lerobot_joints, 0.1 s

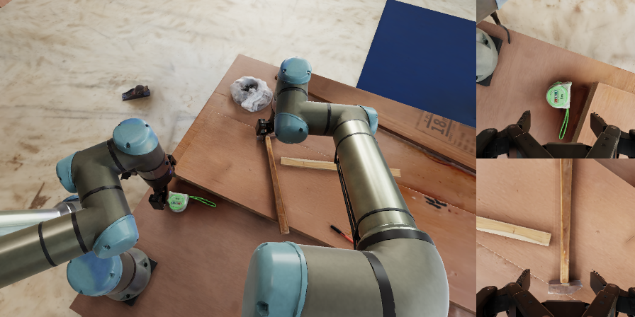R joints 109 -62 83 -112 -90 -12, 583 49 118, 1 2 -100, -53 85 1, 88. L joints 54 -126 140 -105 -91 36, 263 270 130, 0 0 -100, 95 31 -1, 87. Camera 113 -30 881, 40 19 -90, 43 -90 0
{"right_j1.pos": 109.3, "right_j2.pos": -62.3, "right_j3.pos": 83.4, "right_j4.pos": -112.5, "right_j5.pos": -89.9, "right_j6.pos": -11.6, "right_grip.pos": 100, "left_j1.pos": 53.9, "left_j2.pos": -125.6, "left_j3.pos": 139.9, "left_j4.pos": -104.5, "left_j5.pos": -90.8, "left_j6.pos": 36.4, "left_grip.pos": 99}

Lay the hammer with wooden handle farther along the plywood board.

{"right_j1.pos": 111.1, "right_j2.pos": -60.2, "right_j3.pos": 82.4, "right_j4.pos": -112.9, "right_j5.pos": -90.3, "right_j6.pos": -11.0, "right_grip.pos": 100, "left_j1.pos": 53.9, "left_j2.pos": -125.6, "left_j3.pos": 139.9, "left_j4.pos": -104.5, "left_j5.pos": -90.8, "left_j6.pos": 36.4, "left_grip.pos": 100}
